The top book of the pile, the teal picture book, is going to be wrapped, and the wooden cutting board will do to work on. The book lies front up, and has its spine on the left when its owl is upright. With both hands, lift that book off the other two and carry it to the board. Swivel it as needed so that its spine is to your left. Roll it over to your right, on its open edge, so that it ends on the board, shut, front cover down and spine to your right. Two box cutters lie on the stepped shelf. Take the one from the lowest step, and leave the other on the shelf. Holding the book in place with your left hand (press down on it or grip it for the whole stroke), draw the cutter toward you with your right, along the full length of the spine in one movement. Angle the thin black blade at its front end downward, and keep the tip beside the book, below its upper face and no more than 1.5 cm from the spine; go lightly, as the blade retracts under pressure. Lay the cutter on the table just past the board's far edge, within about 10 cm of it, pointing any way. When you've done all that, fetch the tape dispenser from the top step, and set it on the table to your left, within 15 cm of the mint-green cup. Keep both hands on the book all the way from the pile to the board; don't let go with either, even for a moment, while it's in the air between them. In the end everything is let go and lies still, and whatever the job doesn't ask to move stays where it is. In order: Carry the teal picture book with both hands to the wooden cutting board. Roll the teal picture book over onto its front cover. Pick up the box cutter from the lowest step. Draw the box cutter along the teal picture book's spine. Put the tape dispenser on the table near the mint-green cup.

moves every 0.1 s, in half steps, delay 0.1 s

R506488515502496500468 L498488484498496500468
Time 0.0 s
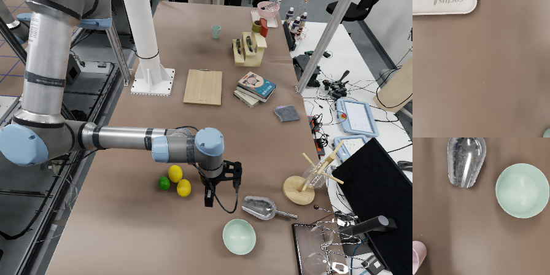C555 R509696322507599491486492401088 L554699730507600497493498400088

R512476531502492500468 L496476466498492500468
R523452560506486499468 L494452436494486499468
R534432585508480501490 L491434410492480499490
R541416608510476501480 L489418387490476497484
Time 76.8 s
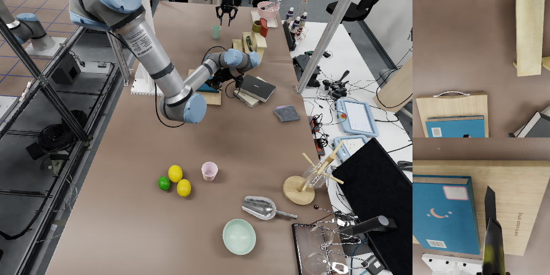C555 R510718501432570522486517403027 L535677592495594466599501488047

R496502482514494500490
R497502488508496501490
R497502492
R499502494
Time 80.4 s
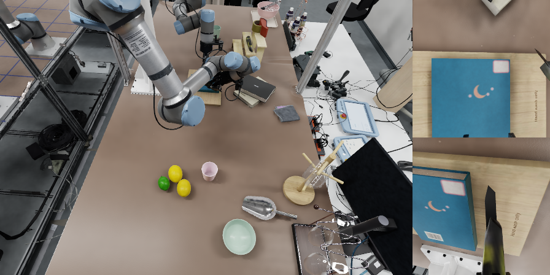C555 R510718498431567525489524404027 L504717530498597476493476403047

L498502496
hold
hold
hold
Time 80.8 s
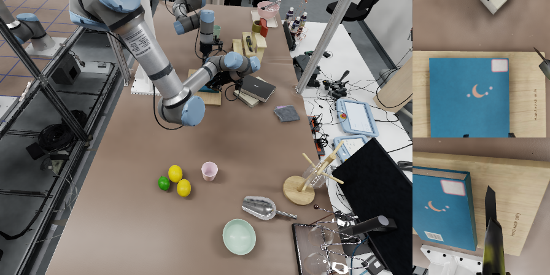C555 R510718498431567525489524404027 L504717529498597476492476403047

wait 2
R500502504 L500504502494498501500
R499506510 L500510502486498502500
R498512516 L500522504474498503500
R497516523 L501532506464498502500
R497522527500502500490 L503538508454500503500
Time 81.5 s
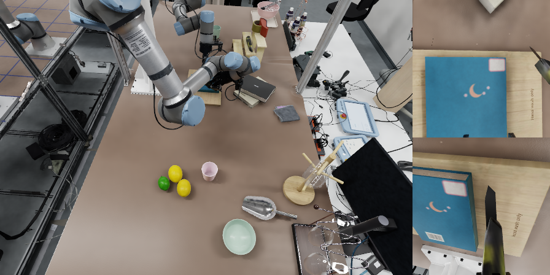C555 R510719499431568525489524404027 L504718529497596471492471405047

R498524530 L503540508450500504500
R497522527 L503532508458500503500
R497522523 L503532510460500503500
R498522520 L503530510462500503500
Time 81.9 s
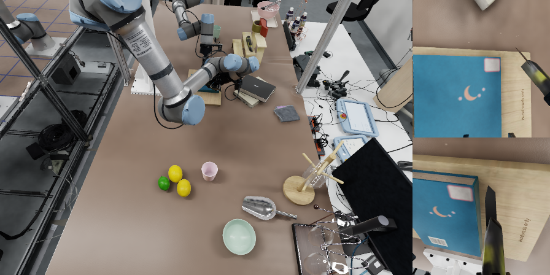C555 R509721502431568526488524404027 L504723529496588453493453412047

R498522516 L503530510462500503500
R500520514 L503528510468498502500
R499518510 L503526508472498503500
R499516508 L501526508478498503500
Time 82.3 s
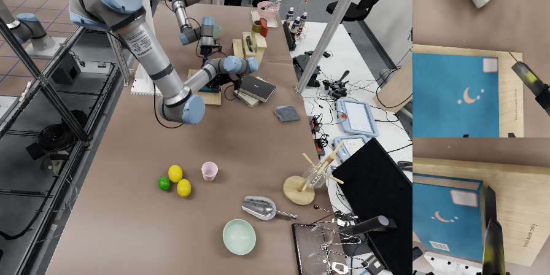C555 R509723505431568526488524404027 L504726529495580440493440420047

R499514506 L501524506482500502500
R498512504 L499524506486500502500
R498510504 L498522504488500501500
R498508504 L498518504492500501500
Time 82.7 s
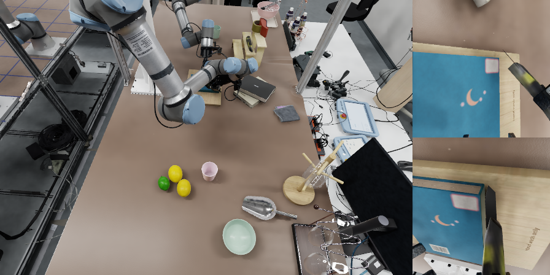C555 R509725505431568526488524404027 L504729530495574433494433426047

R498508504 L500516504
R498506502 L500514504
R498506502 L500514504
R500506502 L500514504
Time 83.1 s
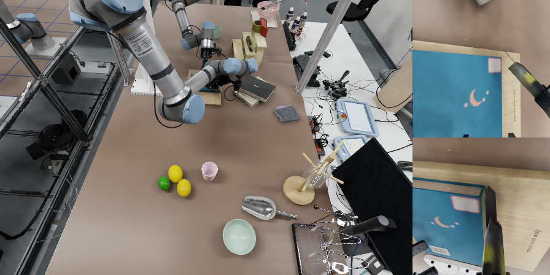C555 R509726506431568526488524404027 L504731530495573431494431428047

R500506502 L500512502
R500504502 L500510502
R500504502 L500510500
L500508500
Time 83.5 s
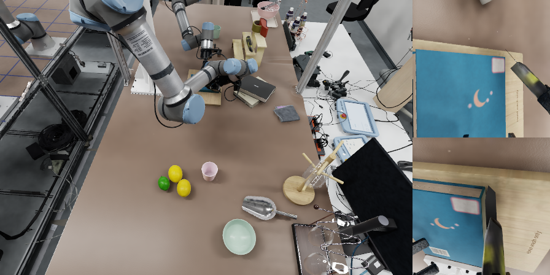C555 R509726506431568526488524404027 L504732530495573431494431428047

R498504500 L500508500
R498504500 L500508500
L500508500
R500504500 L500510500
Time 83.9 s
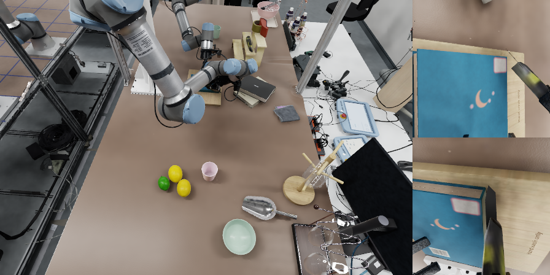C555 R509726506431568526488524404027 L504733530495573431494431428047

L500510502
L500510502
R500504500 L500508502
L500506500
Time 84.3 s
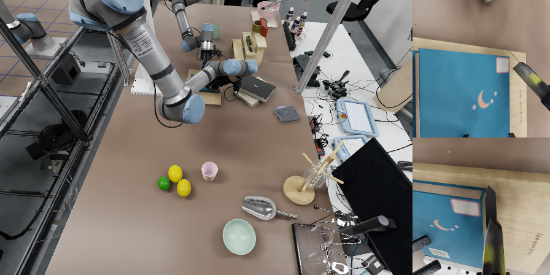C555 R509727506431568526488524404027 L504734530495572431494431428047

L500504500
L500504502
L500504502
L500504502
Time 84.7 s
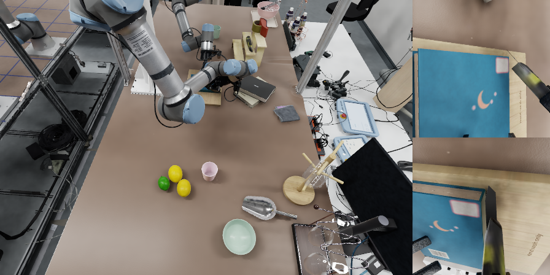C555 R509727506431568526488524404027 L504734530495572431494431428047

L500504502
L500504502
L500504502
R488498501 L500504502
R476498503 L500504504
R464498502 L500504504
R462500503 L500504504
R458500501 L500504504
R456500503 L500504504
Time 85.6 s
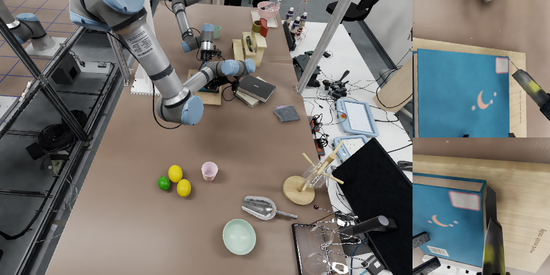C555 R506727507431568526488524404027 L504734530495572431494431428047

R454500501 L500504504
R452500502 L500504504
R454500501 L500504504
R454500503 L500504504
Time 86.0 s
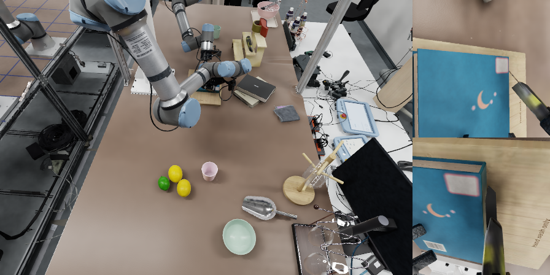C555 R500727507431568526488524404027 L504734530495572431494431428047

R454500503 L500504504
R452500504 L500504504
R452500504 L500504504
R454500503 L500504504
